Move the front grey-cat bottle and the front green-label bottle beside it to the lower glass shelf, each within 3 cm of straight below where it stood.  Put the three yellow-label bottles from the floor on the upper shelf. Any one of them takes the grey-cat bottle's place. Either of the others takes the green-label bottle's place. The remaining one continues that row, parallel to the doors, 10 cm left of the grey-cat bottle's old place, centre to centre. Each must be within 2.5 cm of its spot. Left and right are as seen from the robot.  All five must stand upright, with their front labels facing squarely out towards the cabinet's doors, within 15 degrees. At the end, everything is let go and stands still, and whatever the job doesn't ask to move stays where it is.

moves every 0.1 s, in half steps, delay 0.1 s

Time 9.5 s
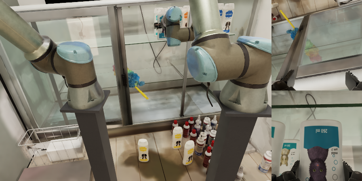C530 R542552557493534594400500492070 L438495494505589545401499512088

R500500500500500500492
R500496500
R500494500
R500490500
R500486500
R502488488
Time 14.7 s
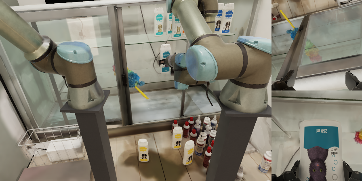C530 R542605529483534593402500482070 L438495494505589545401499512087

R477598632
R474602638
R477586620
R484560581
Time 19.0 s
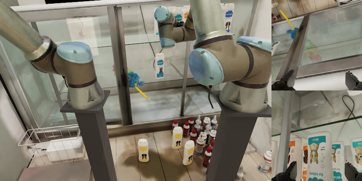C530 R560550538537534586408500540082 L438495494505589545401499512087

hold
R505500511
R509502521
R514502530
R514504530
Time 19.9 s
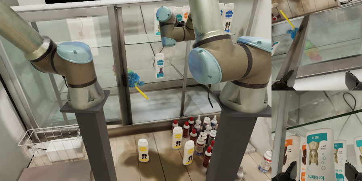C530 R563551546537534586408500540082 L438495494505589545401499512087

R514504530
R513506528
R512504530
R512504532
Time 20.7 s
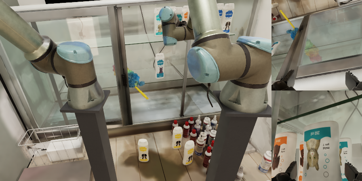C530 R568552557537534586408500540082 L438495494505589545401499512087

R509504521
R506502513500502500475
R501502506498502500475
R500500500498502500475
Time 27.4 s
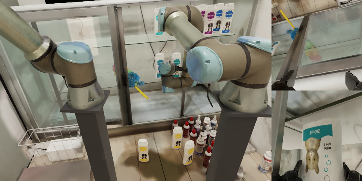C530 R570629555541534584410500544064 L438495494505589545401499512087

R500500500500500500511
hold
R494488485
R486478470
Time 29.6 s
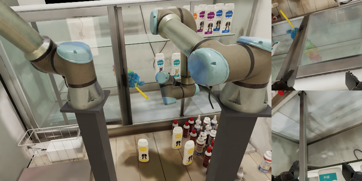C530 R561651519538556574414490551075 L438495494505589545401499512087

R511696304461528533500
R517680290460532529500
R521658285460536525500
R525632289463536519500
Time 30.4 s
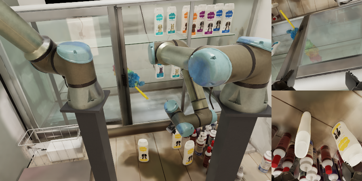C530 R567704450536589528444497583075 L438495494505589545401499512087

R507514463494506501500
R502504488
R501500496
hold
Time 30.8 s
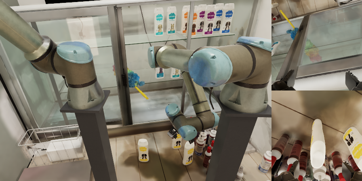C530 R568706443536590523448499585075 L438495494505589545401499512087

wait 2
R504512501498504500492
R510522503498508500491
R511532507500510500492
R511528507500508500500
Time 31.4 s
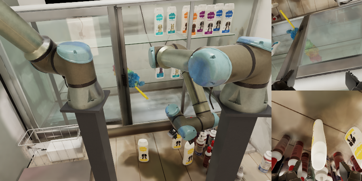C530 R569709443537591521450500587066 L438495494505589545401499512087

R509528507500508500500
R511528507500510500500
R511530507500512500500
R511526507500510500500
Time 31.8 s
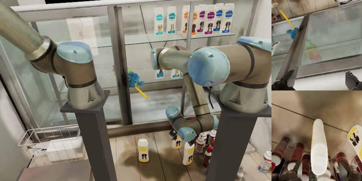C530 R571714445538591519455500589066 L438495494505589545401499512087

R511526505
R511528505
R513532506
R513530508
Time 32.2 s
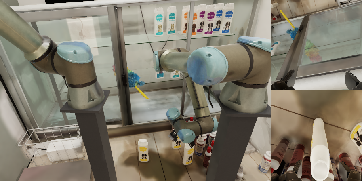C530 R573719446539591517458500591066 L438495494505589545401499512087

R513530506
R511530507
R511530505
R513530508
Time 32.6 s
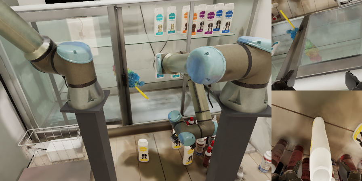C530 R575724447539591517458500591066 L438495494505589545401499512087

R508520503
R505516505
R504514502
R506512503500500500465
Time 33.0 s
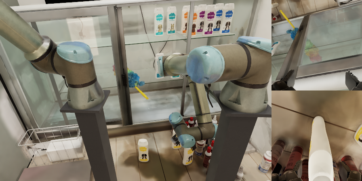C530 R577728447539591517458500591066 L438495494505589545401499512087

R502504500500500500465
R500500500500500500467
R500500500500500500482
R500498502500500500492
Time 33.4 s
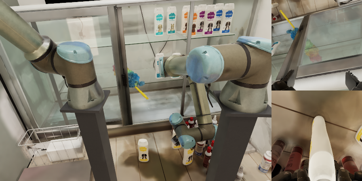C530 R577729448539591517458500591040 L438495494505589545401499512087

R500498502500500500492
R500494502500500500492
R500492502
R500480500
R500470502
R500456502
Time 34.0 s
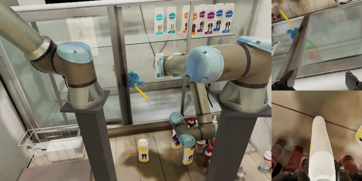C530 R577727447539591517458501591039 L438495494505589545401499512087

R499452504
R500452502
R500458502
R500474502
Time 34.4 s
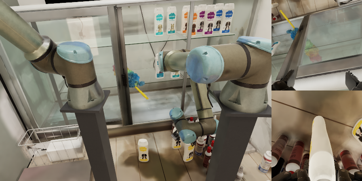C530 R577719447539591517458501591039 L438495494505589545401499512087

R499488504
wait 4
R494504503
R475514507500504502490
R448528515500508502490
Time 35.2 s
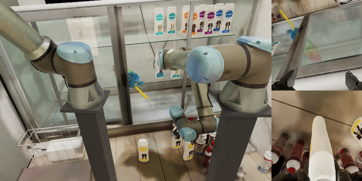C530 R577717448539591517459501591039 L438495494505589545401499512087

R421536520499510504490
R402538522500512502490
R391534516500512500490
R388526512502512498490
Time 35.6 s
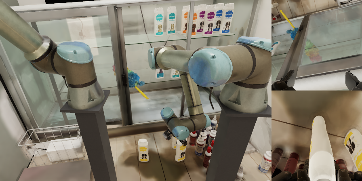C530 R562723451538591514465501594039 L438495494505589545401499512087

R395518505502510498490
R413510501502510498490
R442506499500506498490
R474502501
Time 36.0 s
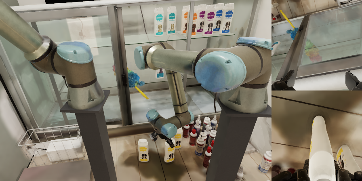C530 R545726451540591512471500596039 L438495494505589545401499512087

R494500501
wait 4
R500506500
R500514500
R500514500
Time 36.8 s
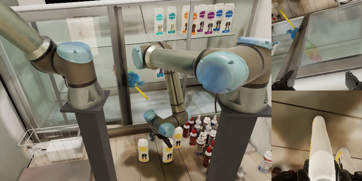C530 R542727452540591512471500596039 L438495494505589545401499512087

R502510498
R502504496500500500540
R502504496500500500540
R500502498500500500540
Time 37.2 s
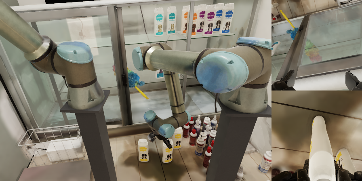C530 R542728452540591512471500596045 L438495494505589545401499512087

R502502496500500500537
R500504498503488490525
R500506500506476483513
R498508500509466477500
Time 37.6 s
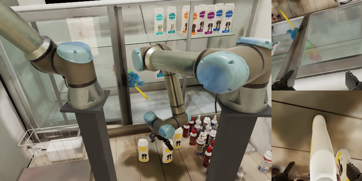C530 R543728452542589515468500595087 L438495494505589545401499512087

R500508500509466479500
R498508500510466481500
R498508502510466481500
R498508500512464481500
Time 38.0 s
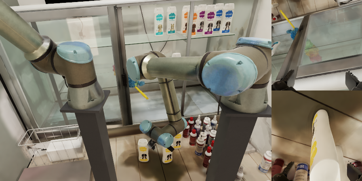C530 R542730452549582530448500585088 L438495494505589545401499512087

R498508502515464480500
R498506500516466482500
R496506501516466482500
R496506499516466484500
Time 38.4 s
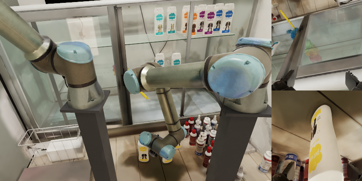C530 R542731452550572548430500572088 L438495494505589545401499512087

R496508501518464484500
R498508500520466486500
R498508500520466486500
R500516502515470492500
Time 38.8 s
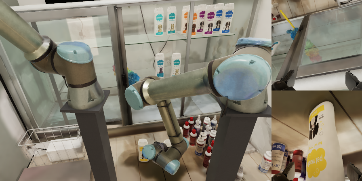C530 R541732452544561566416500555088 L438495494505589545401499512087

R499524506511474493500
R501530508509476495500
R501532510509478495500
R503532508508478497500
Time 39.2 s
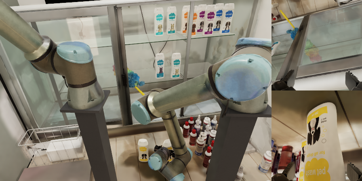C530 R541737453534553577408500540088 L438495494505589545401499512087

R501532508508478497500
R501530508508476497500
R501530508508476497500
R501530508508478497500
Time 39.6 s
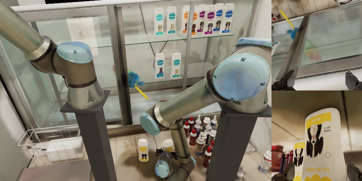C530 R541742455523548584403500526088 L438495494505589545401499512087

R499520504506486499500
R500508502504494501470
R500500500500500500470
R500500500500500500471
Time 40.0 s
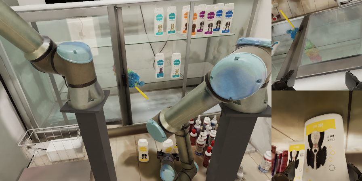C530 R541745456516545588402500518079 L438495494505589545401499512087

R500500500500500500487
R498498502500500500492
R498498502500500500492
R500494500500500500492
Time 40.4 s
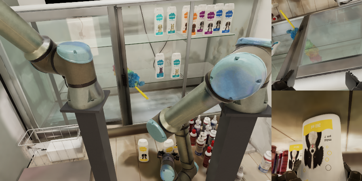C530 R541745456516545588402500518067 L438495494505589545401499512087

R500490502
R500478502
R498470502
R498458502
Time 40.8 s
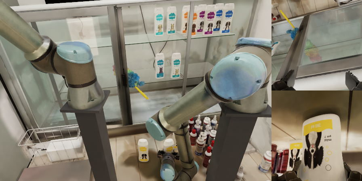C530 R542743455517546587402500518067 L438495494505589545401499512087

R498452502
R498452502
R498456502
R498474502
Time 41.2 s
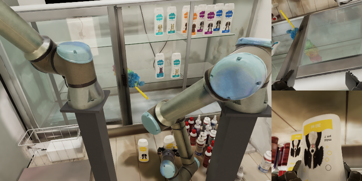C530 R542735455516546587402500518067 L438495494505589545401499512087

R498488504
R498498502
hold
hold
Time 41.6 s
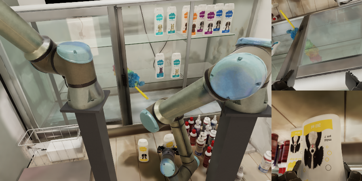C530 R541733455516545588402500518067 L438495494505589545401499512087

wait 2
R501476510
R504452517
R506416529
R506398533500498500490
R507382539
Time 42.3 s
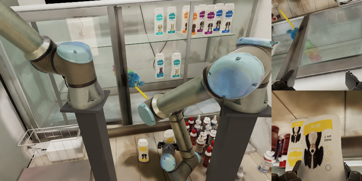C530 R542723459516545588402500518067 L438495494505589545401499512087

R507382539500496500490
R509382541
R509382541
R509382543
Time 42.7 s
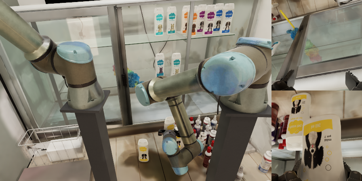C530 R544702466515545588401500517067 L438495494505589545401499512087

R508382545
R510384548
R512384550
R511386552
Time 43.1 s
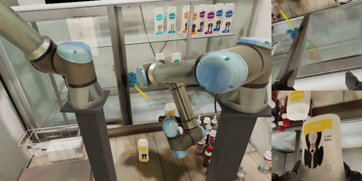C530 R545680474515545588401500517067 L438495494505589545401499512087

R511386554
R511386556
R511386556
R511386556
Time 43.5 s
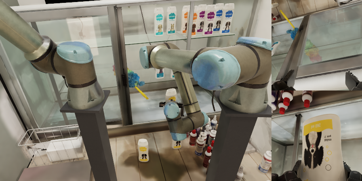C530 R548660484515545588401500517067 L438495494505589545401499512087

R511386554500502500490
R511386556
R511388556
R511388556
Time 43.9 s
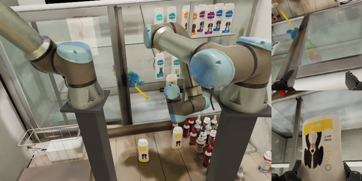C530 R550639494516545588402500518067 L438495494505589545401499512087

R511388554
R511386554500502500490
R511386554
R511386554
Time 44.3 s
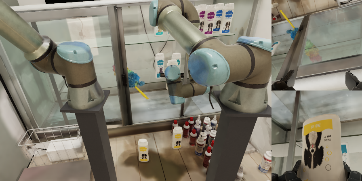C530 R552618504516545588402500518067 L438495494505589545401499512087

R511386554
R513388556500504500490
R513386556
R513386556500508500490
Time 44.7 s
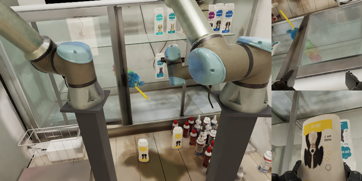C530 R554598514517546587402500520067 L438495494505589545401499512087

R513386554500508500490
R513388556500510500490
R513386556502510500490
R515386556502510500490
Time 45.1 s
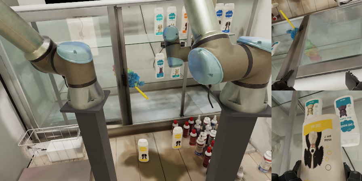C530 R556575525523546586403500525067 L438495494505589545401499512087

R515386556502512500490
R515390554500512500490
R513390554500512500490
R509414541500508500490
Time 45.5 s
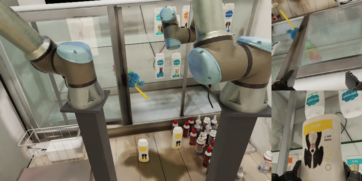C530 R559557534528546584405500532067 L438495494505589545401499512087

R508432533
R504468517
R503484508
hold
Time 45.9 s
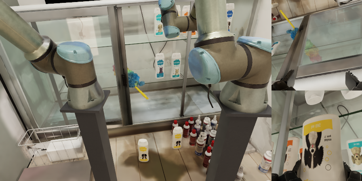C530 R560546539531545584406500534067 L438495494505589545401499512087

hold
R513504544
R541512620
R555516652500498500490
R540512598
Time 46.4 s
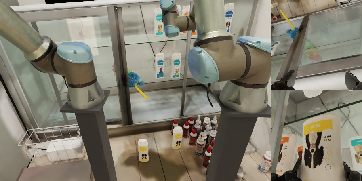C530 R564547552531545584406500534067 L438495494505589545401499512087

R512506530
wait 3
R500508500
R500514500
R500512500
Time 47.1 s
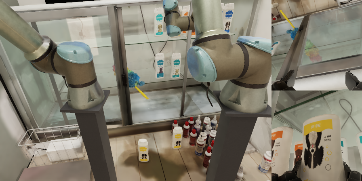C530 R567549560530545584406500534067 L438495494505589545401499512087

R500508500
R500504500500500500514
R500504500500500500512
R500502498500500500512
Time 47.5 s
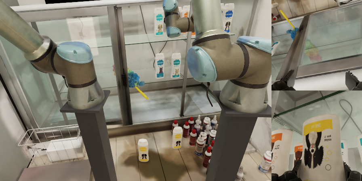C530 R567550560530545584406500534071 L438495494505589545401499512087

R500502498
R494490483
R488478468
R482466451
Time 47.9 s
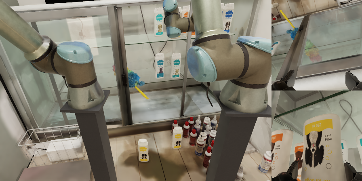C530 R567549558530545584406500534078 L438495494505589545401499512087

R481464445
R479460443
R479460441
R482466449
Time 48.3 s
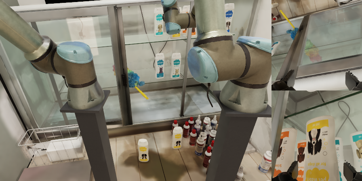C530 R563543548530545584406500534078 L438495494505589545401499512087

R485472458
R491486477
R495492489
hold
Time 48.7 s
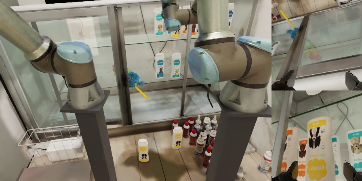C530 R561538542530545584406500534078 L438495494505589545401499512087

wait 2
R496512498
R483550490498502502500
R465604477496506503500
R447656459493508505500
R438694434493510505500
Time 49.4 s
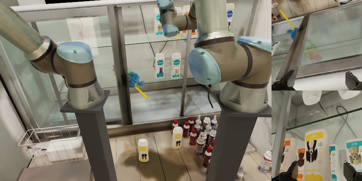C530 R557550539531547583407499536078 L438495494505589545401499512087

R438718405494512503500
R445726376496514501500
R459720352498514500500
R477702332500514498500
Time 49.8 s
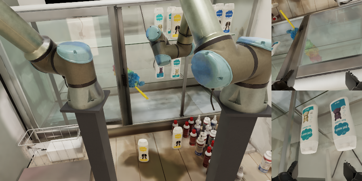C530 R546588521536550578410499543078 L438495494505589545401499512087

R494678324502512496500
R514648326505510495500
R527616340507508495500
R533584365507506495500
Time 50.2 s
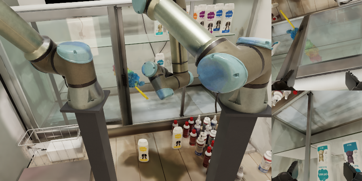C530 R546619490543548577413500549078 L438495494505589545401499512087

R531556397507504495500
R522532436504502497500
R510514471
R503504492
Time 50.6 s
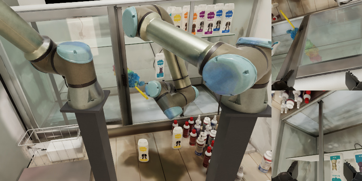C530 R550629473546544577414500551078 L438495494505589545401499512087

hold
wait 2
R500508502
R493532509
R485566520500498500500
